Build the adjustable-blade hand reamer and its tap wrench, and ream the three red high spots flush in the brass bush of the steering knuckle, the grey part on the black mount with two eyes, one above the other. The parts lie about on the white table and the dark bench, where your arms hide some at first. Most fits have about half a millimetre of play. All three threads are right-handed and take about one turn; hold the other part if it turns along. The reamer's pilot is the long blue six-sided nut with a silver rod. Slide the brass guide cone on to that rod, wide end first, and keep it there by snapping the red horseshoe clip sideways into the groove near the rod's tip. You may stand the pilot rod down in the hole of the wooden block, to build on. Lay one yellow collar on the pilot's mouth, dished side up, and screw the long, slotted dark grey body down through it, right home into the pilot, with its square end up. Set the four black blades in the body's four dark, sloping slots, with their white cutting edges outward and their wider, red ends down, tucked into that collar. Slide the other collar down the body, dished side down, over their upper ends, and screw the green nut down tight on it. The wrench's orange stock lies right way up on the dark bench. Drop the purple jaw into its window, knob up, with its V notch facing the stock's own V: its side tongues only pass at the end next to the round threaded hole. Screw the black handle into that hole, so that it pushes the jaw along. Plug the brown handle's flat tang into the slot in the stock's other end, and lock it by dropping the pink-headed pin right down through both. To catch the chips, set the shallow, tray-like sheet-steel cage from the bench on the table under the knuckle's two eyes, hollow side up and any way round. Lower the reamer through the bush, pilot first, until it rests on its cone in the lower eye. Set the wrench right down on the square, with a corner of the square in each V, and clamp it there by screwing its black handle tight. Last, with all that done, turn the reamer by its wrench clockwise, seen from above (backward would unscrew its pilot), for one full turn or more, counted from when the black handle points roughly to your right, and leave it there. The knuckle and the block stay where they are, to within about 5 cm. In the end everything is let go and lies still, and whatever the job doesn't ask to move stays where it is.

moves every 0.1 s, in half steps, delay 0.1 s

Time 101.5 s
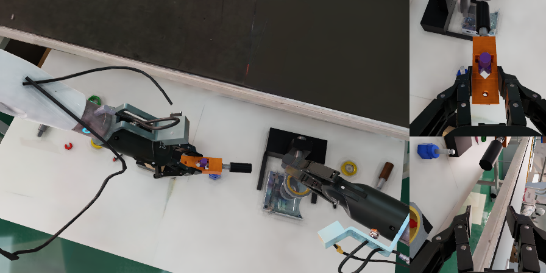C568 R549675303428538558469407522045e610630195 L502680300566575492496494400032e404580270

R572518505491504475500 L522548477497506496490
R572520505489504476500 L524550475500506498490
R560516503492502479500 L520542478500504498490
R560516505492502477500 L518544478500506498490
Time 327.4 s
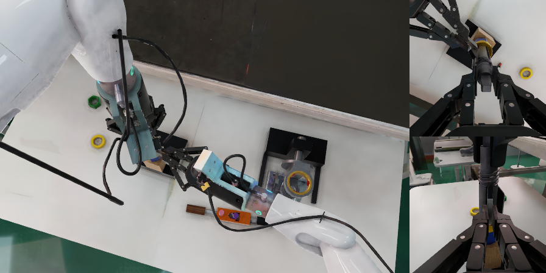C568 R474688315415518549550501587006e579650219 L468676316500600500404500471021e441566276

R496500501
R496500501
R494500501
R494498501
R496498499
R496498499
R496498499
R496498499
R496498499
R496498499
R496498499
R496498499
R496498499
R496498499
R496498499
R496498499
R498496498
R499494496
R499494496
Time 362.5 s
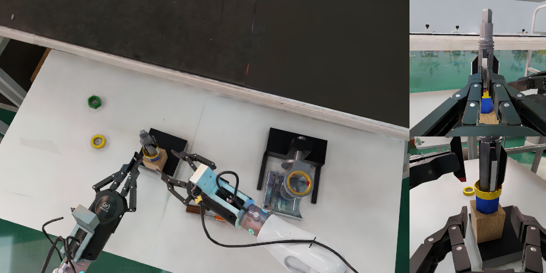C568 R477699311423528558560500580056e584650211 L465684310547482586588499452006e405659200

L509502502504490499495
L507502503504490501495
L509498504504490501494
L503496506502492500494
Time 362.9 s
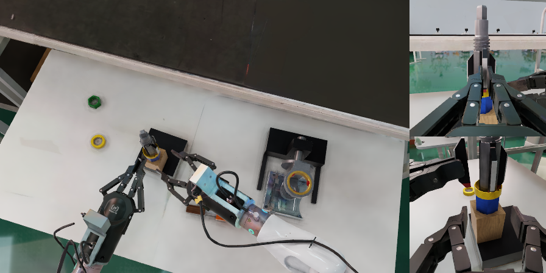C568 R477699311423528558560500580056e584650211 L467685310541480589591500458006e411661198

L499498504
L494500503
L494502501
L494500501
L496500503
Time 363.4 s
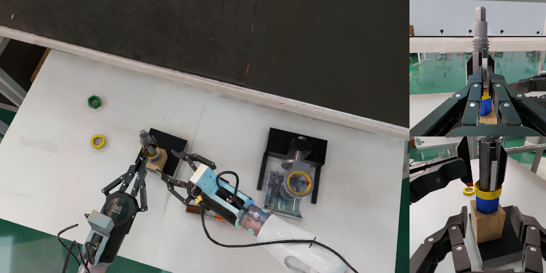C568 R477699311423528558560500580056e584650211 L467685310539480590592500460006e413662198

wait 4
L499500504
L499498506500502502494
L500498510502504502495
L502498510
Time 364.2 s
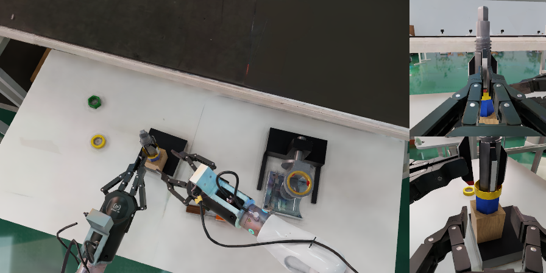C568 R477699311423528558560500580056e584650211 L467685311539480590592501460006e413662198

L505498505
L506500501
L504500499
L504498499
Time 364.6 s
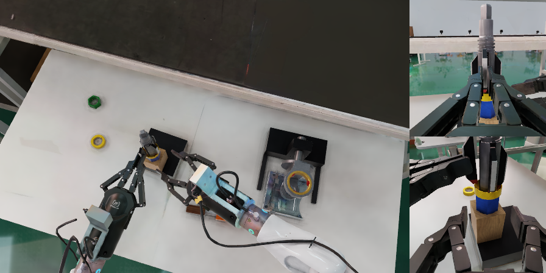C568 R477699311423528558560500580056e584650211 L466685313540479589591502460006e414662200

L506498499
L506498499
L504500499
hold
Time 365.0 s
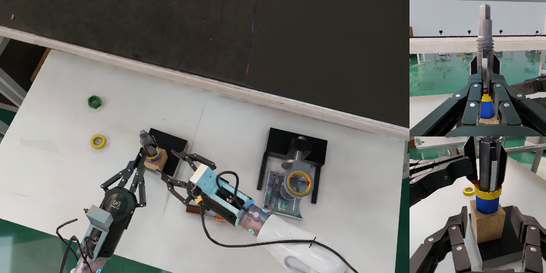C568 R477699311423528558560500580056e584650211 L467685313540479589591502459006e414663200

hold
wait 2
L502498500
L502500502
hold
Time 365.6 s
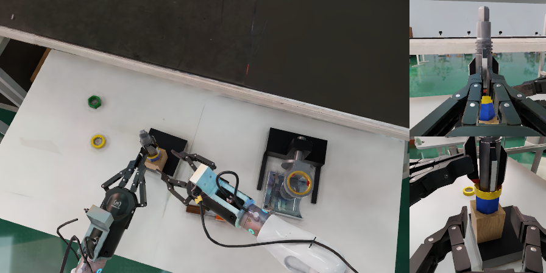C568 R477699311423528558560500580056e584650211 L467685313540479589591501459006e414663201

hold
L502500502
L503500504
hold
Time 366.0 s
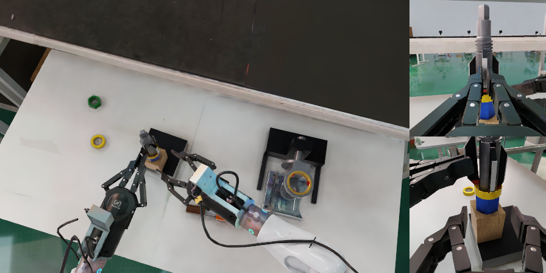C568 R477699311423528558560500580056e584650211 L467685313540479589591501459006e414663201

L500502502
hold
L500502502
hold
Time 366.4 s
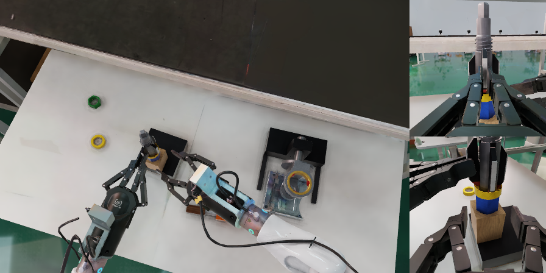C568 R477699311423528558560500580056e584650211 L468686313540479589591502459006e414663201

hold
L500500502
hold
hold
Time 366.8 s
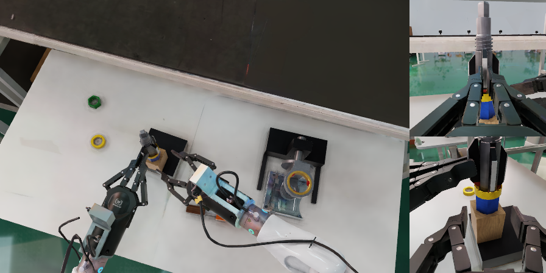C568 R477699311423528558560500580056e584650211 L468686313540479589591502459006e415663202

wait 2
L500502500502502498494
L500504500
L500504502
L500506502498500500495
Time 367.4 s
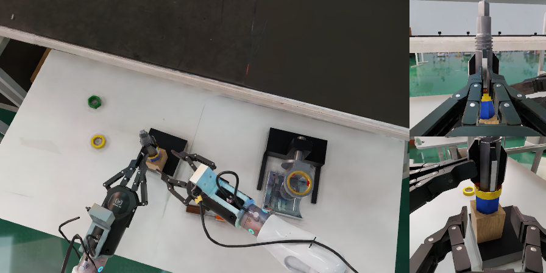C568 R477699311423528558560500580056e584650211 L468686314541478589591501458006e417664203

L500506502e491496494
L498508500496500501494
L498508502
L498508502
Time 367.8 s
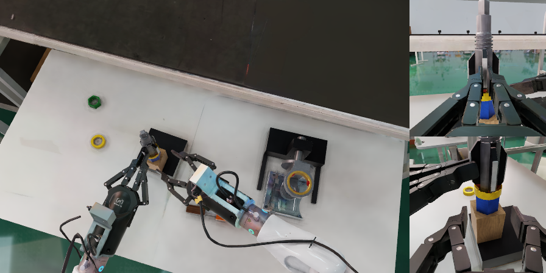C568 R477699311423528558560500580056e584650211 L468687314541479589591501458006e416664203

L498508500
hold
hold
hold
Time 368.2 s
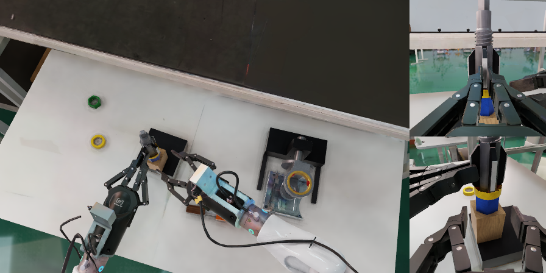C568 R477699311423528558560500580056e584650211 L468688314541480589591501458006e416664203

hold
hold
hold
L500500500500500500514
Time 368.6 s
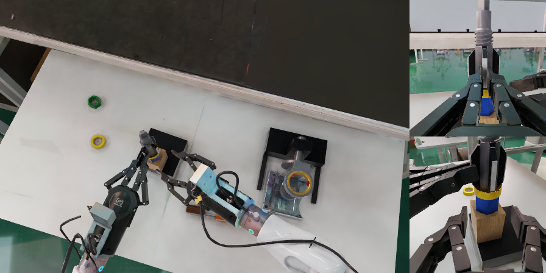C568 R477699311423528558560500580056e584650211 L468688314541480589591501458006e416664203

L500500500500500500512
L500500500500500500509
hold
hold
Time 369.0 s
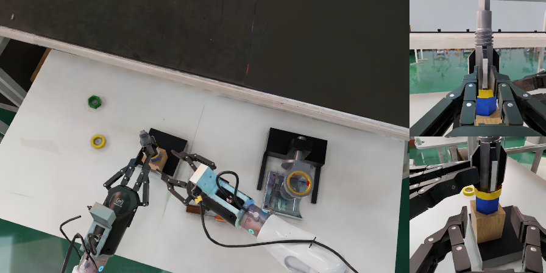C568 R477699311423528558560500580056e584650211 L468688314541480589591501458017e416664203

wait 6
L493504483
L486508468498498500500
L477514466494502501540
L469512473493506503540
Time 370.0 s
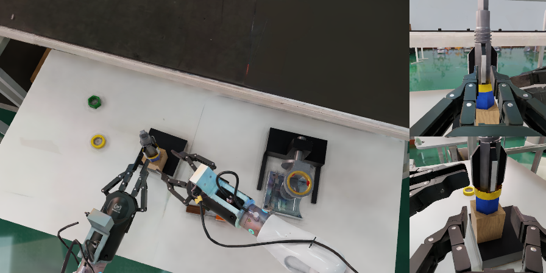C568 R477699311423528558560500580056e584650211 L466689310541481589591500458022e414663201

L452514495487516508531
L443518509481524510512
L437516520480524514500
L445516521478524514500
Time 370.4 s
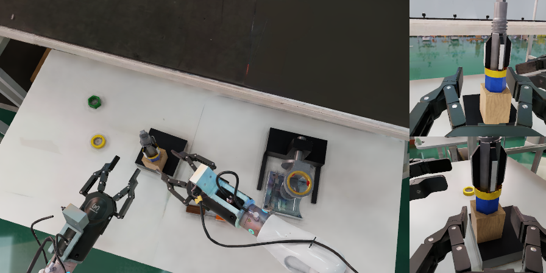C568 R477699311423528558560500580056e584650211 L456692310552492585585499448058e398654202

L443514521475522517500
L439516522473520519500
L441520521471516520500e432406541
L445522523472514522500
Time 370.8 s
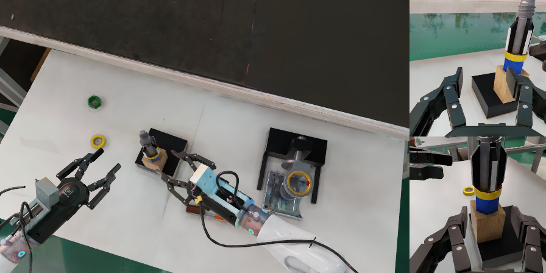C568 R477699311423528558560500580056e584650211 L445695314564514576577495436058e380636211

L456528525473512521500
L462532525474508523500
L468538522472506524500
L464540525472506526500
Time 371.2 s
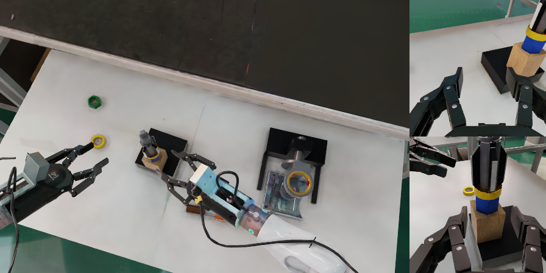C568 R477699311423528558560500580056e584650211 L436702319565538565573491432058e372620220

L464540525475504527500
L464536525477504529500
L464538525479502530500
L464536527483500530500
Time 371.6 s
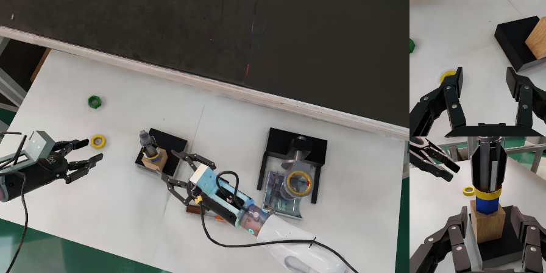C568 R477699311423528558560500580056e584650211 L430711324557562554574490433058e371610228

L477524519490500520500
L481518516493502518500
L486520511493500516500
L487514515495500515500
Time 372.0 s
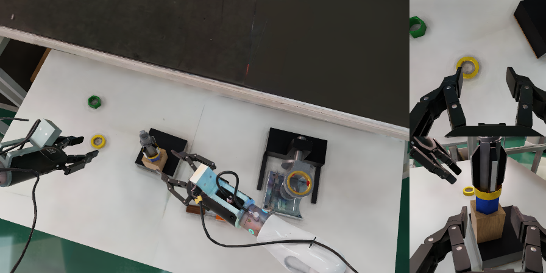C568 R477699311423528558560500580056e584650211 L424717327547574548576494435058e372606234

L490514510494500511500
L492510510498502511500
L491510506498500509500
L491510506498500509500
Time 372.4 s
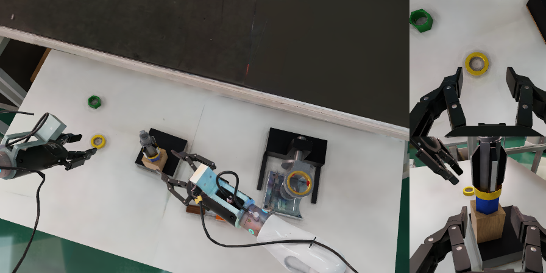C568 R477699311423528558560500580056e584650211 L422720329540579546577498436058e374604238

L493510507498500509500
L495508507498500509500
L499504504
hold
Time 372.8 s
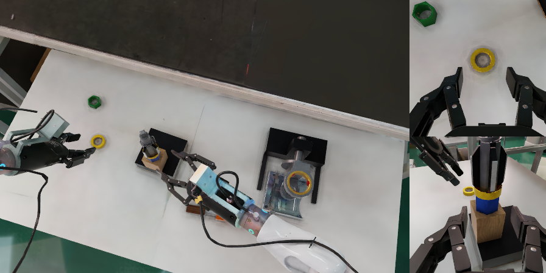C568 R477699311423528558560500580056e584651211 L420721330536582544578500437058e375603241

hold
hold
R489504508 L508512509
R479508516 L513524516
R467506518 L516530517500498498500
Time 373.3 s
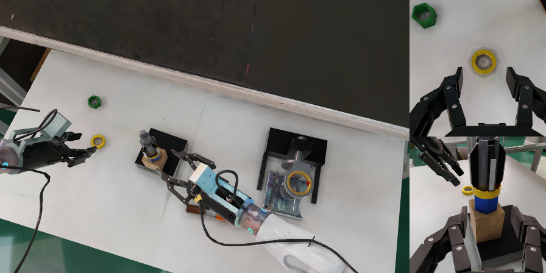C568 R477701312423528558560500580056e583651212 L421723331535582544577501436058e376604242

R466504517500500502500 L514526518
R474504513 L508518513
R480502512 L508514511
R481502510 L506514509
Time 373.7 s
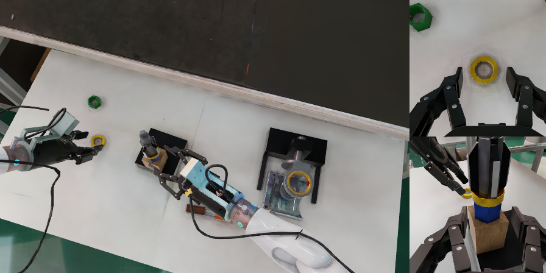C568 R472702315423528558560500580056e578653215 L423728334536582544578500437058e379608245

R483500509 L505512507
R485502509 L503510507
R489500506 L503506504
R489498506 L505508503
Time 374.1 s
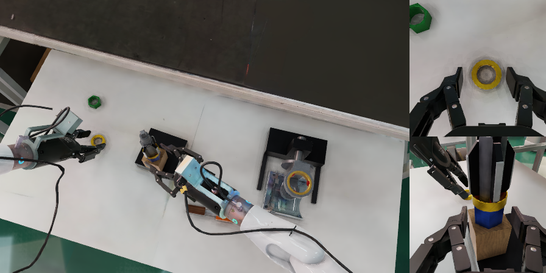C568 R469703317423528558560500580056e575653217 L424730336535582545578501437058e380610247

R489498506 L505510503
R489500506 L507510503
R493500503 L504506501
R496498503
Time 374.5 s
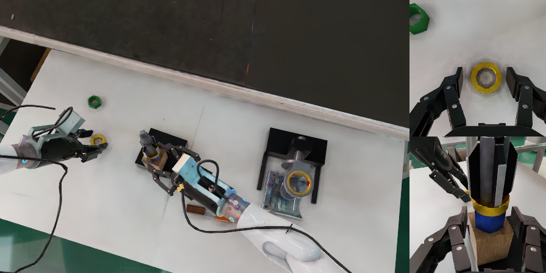C568 R467703318423527558560500580056e574654218 L425732337535582545578501437058e381611248

hold
hold
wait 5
R500500500500500500460 L498500500500500500460
R500500500500500500460 L498500500500500500460
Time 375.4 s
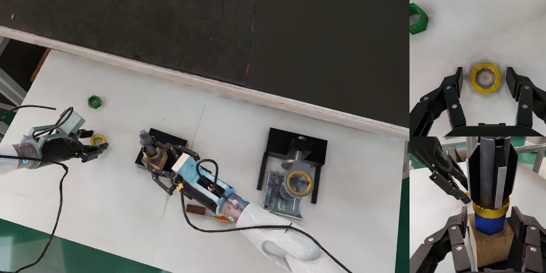C568 R467703318423527558560500580050e573654218 L425732337536582545578501437053e382611248

R500500500500500500460 L500500500500500500460
R500500500500500500466 L502502500500500500460
R500500500500500500466 L502502500500500500460
R500500500500500500466 L502500498500500500460
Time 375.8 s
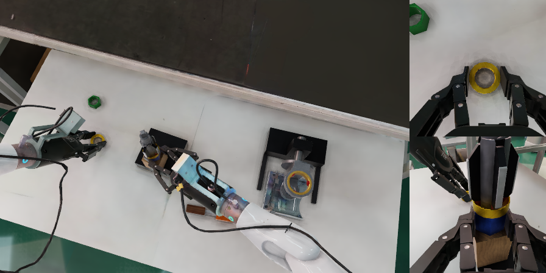C568 R467703318423527558560500580035e573654218 L425732337536582545578501437041e382612248

L500500498
hold
hold
hold
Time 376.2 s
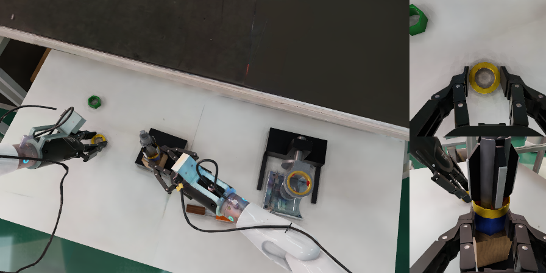C568 R467703318423527558560500580035e573654218 L425732337536582545578500437041e381611248

hold
L500480500
L504460499500502500490
L520434498500510498490
L533422490497516496490
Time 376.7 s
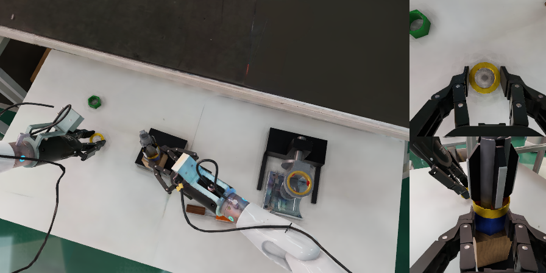C568 R467703318423527558560500580035e573654218 L426726336536582544577500436041e380608248

L544408484497522494490
L549402481497526494490
L552398482499526494490
L552396484499524496490
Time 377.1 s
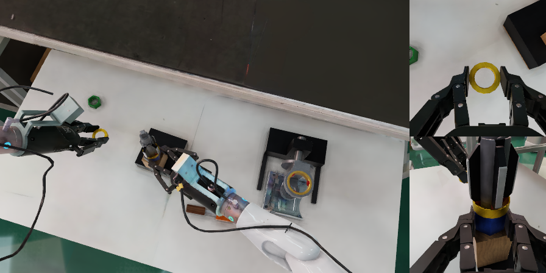C568 R467703318423527558560500580035e573654218 L435708332546582535566496425041e379599248

L550400482500522498490
L548404483502522498490
L551404480504524499490
L552398482504524501490
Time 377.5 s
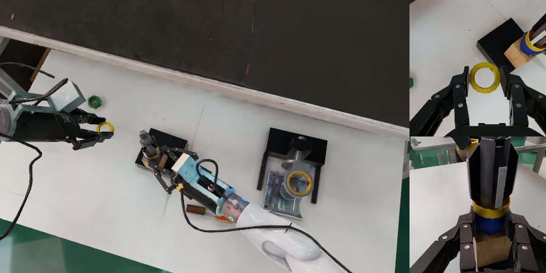C568 R467703318423527558560500580035e573654218 L445688328552581527553495415041e380592250

L554400482504522501490
L550406482506520501490
L549404481506522501490
L551398480508522500490
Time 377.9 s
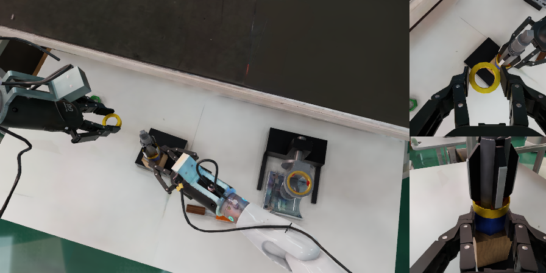C568 R467703318423527558560500580035e573654218 L455668324555580522539498408041e383584253

L556426481507520503490
L551460480503518504490
L543480480501516504490
L534496487501510504490
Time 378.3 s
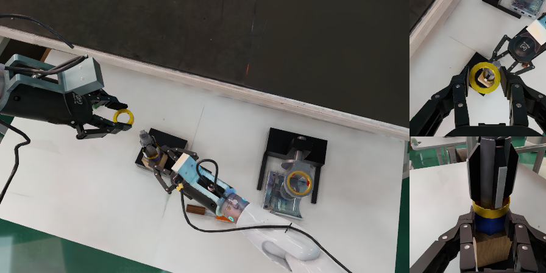C568 R467703318423527558560500580035e573654218 L465656320557581517526502404041e387578257

L527508491498508502490
L521514494498506502490
L517514493
L515510493498504500490
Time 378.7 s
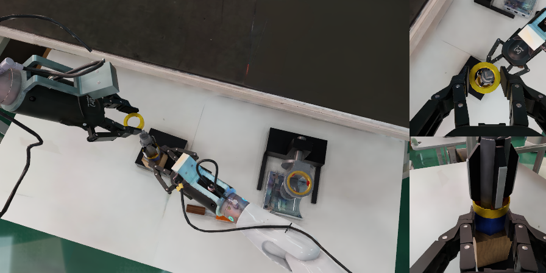C568 R467703318423527558560500580035e573654218 L470657318556582513521501402041e390578260

L511510496
L509506496
L507506497500502500490e504490501
L506510499e504490501
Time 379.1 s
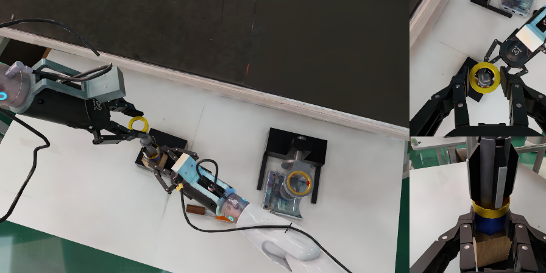C568 R467703318423527558560500580035e573654218 L471660317556582512520500402041e391578260

L506508499
L506502499
L504500499
hold
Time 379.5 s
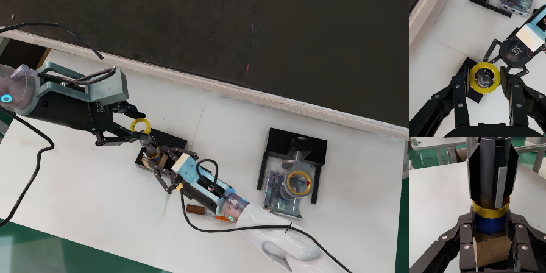C568 R467703318423527558560500580035e573654218 L472661317556582511519501402041e391577260

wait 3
L502510500
L500524500
L500534498498500502490
L498536498
